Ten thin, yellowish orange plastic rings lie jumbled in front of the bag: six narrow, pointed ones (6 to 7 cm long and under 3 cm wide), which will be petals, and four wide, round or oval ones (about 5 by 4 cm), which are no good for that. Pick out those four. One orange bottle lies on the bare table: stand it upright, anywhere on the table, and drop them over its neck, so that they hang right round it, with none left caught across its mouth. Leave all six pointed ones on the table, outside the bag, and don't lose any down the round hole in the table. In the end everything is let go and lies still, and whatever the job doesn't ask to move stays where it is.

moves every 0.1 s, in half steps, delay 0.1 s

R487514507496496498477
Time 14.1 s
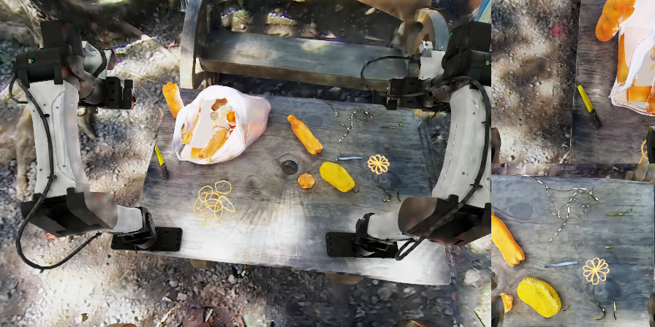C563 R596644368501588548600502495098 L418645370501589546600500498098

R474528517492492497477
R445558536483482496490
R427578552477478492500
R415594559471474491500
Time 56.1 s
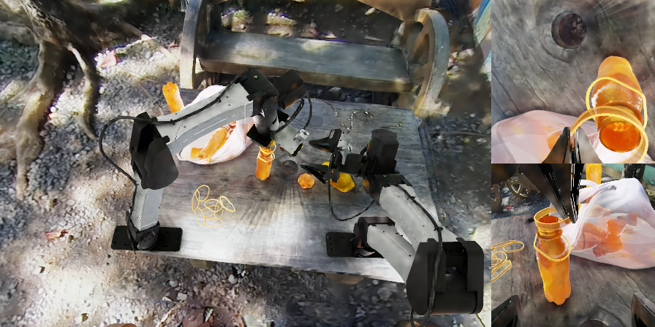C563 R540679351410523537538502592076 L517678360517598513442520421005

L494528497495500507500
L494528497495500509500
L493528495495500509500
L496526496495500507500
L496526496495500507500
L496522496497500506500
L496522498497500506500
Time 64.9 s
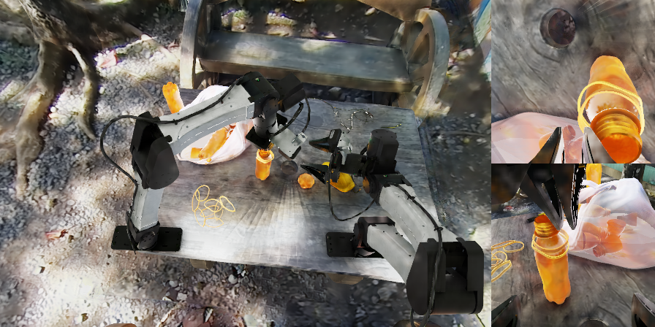C563 R540679351410523537538502592076 L515680359514598510442517420014

L505468510
L507440509
L463444496500498500500
L418464482500494500500
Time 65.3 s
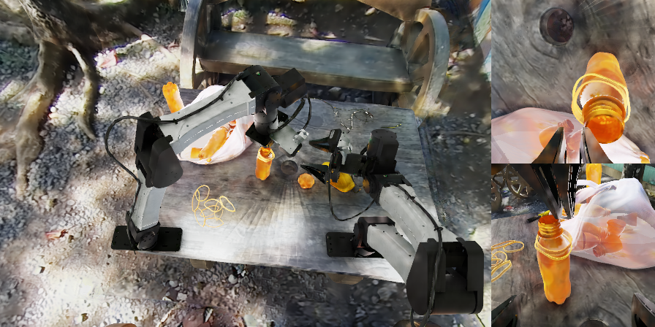C563 R540679351410523537538502592076 L515676359513599509442515420012

L376512466495490507500
L372530463494486505500
L377560458493486507500
L383582459491486509500
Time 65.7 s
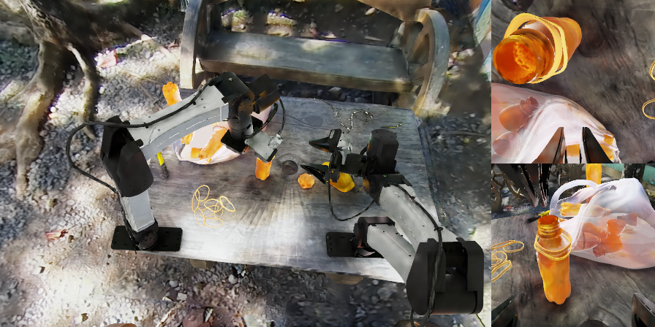C563 R540679351410523537538502592076 L496680354507600506447509416012

L387594459491488509500
L390594461491488509500
L402590466493490509500
L413588471493490507500
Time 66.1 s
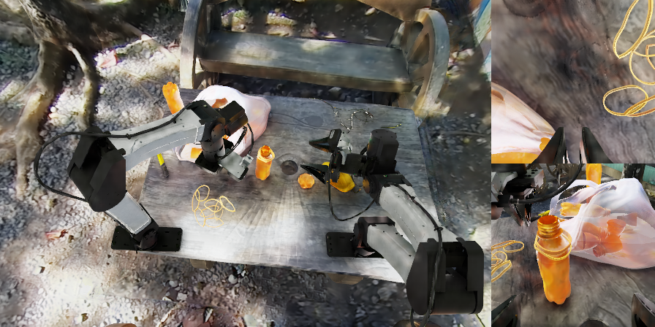C563 R540679351410523537538502592076 L476699347500600501454501411012

L446566481496496504500
L473546489
L496518498
L498506500
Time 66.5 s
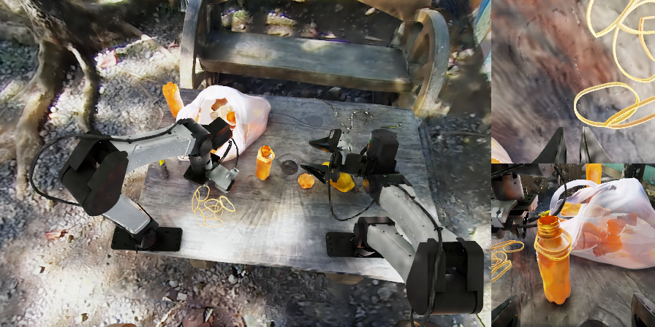C563 R540679351410523537538502592076 L467711344498600498457497410012

L498498502
hold
hold
hold
hold
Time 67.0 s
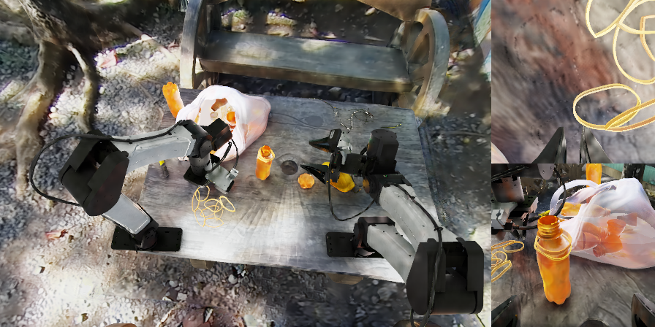C563 R540679351410523537538502592076 L467711344498600498457497410012

hold
L498510500502498500505
L496522500502498500505
L494528499
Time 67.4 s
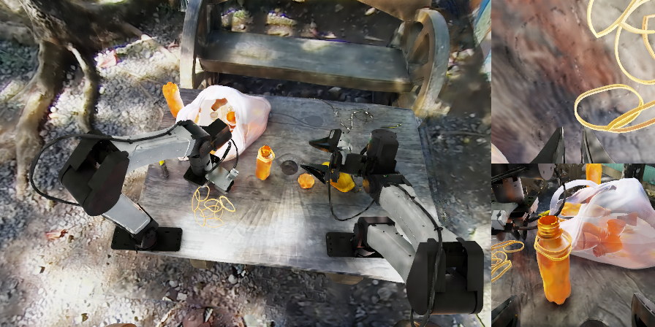C563 R540679351410523537538502592076 L467712344498600499456498410015

L494526499
L494524499
L494518499
L494520497
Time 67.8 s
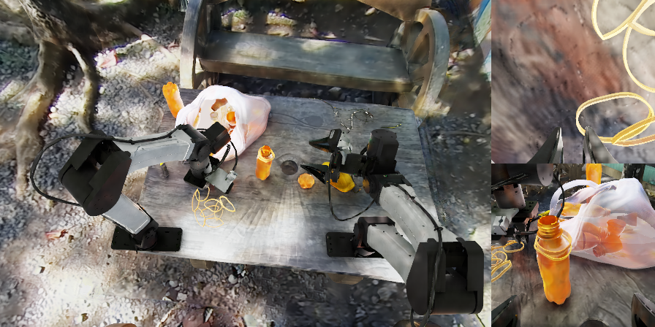C563 R540679351410523537538502592076 L467715344500600500457500410016

L496524498
L496526496
L494526497496498504500
L494518497
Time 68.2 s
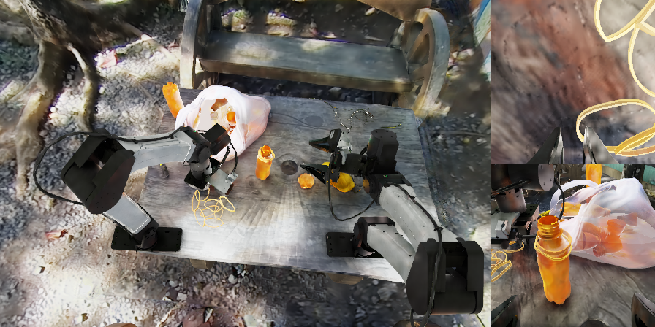C563 R540679351410523537538502592076 L467717344500600500457500410016

L496514496
L496510498
L496510498
L496510498
L496510498
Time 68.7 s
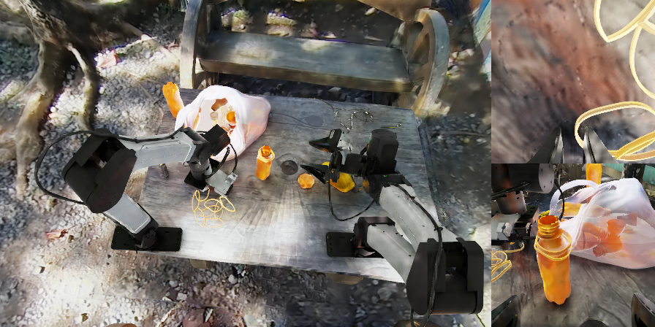C563 R540679351410523537538502592076 L467718344499600500457499410016

L498508498
L498504498
L498504498
L498504498498500502495
L498504498498500502495
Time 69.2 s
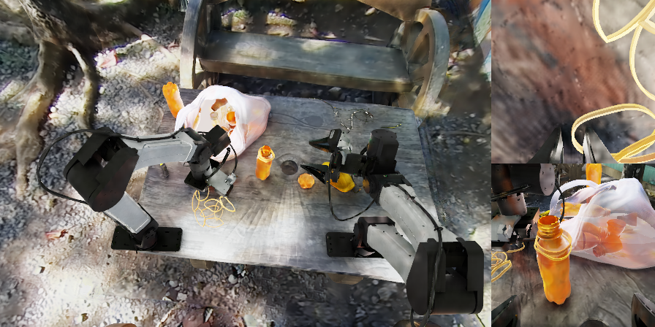C563 R540679351410523537538502592076 L466719344499600499457499410016

L498504498498500502495
L498504498498500502495
L498504496498500502495
L498504496498500502495
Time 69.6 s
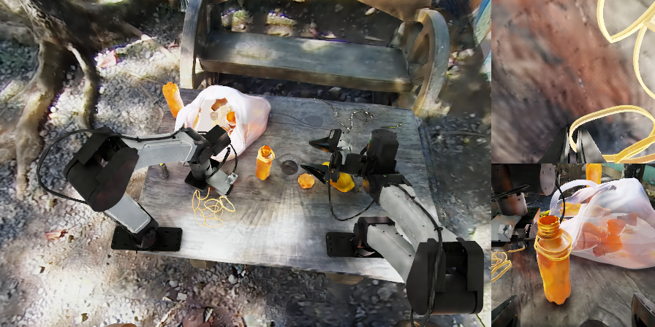C563 R540679351410523537538502592076 L467719345499600500457499410007

L495504494496500502495
L495504494
L498504496
L498504498
L498504496498500502508
L498504496
L498504496
L498504496
L500498498
L502492498
L517484504
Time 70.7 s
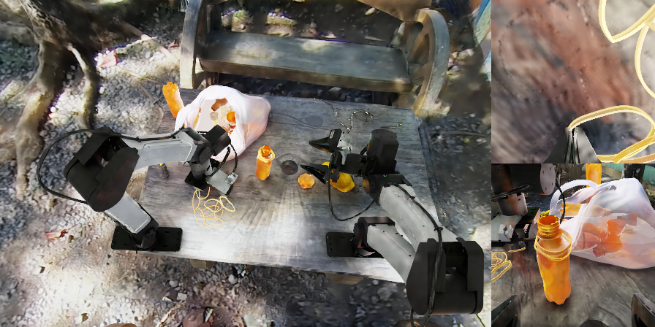C563 R540679351410523537538502592076 L467719345499600499457499410004

L531476511
L542458518
L544440520505498493500
L559404526509498489500
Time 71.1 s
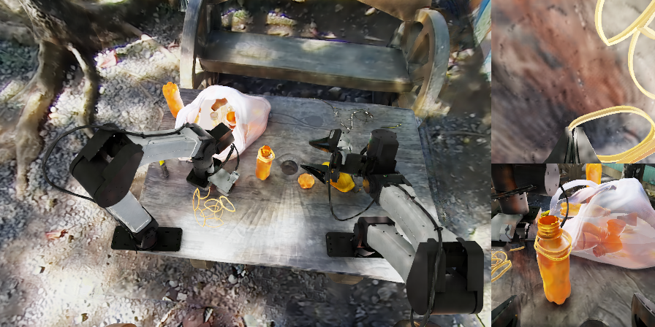C563 R540679351410523537538502592076 L468716344495600496458494410004

L575376531513500485500
L592354537516500480500
L594348535516498478500
L602356534514498479500
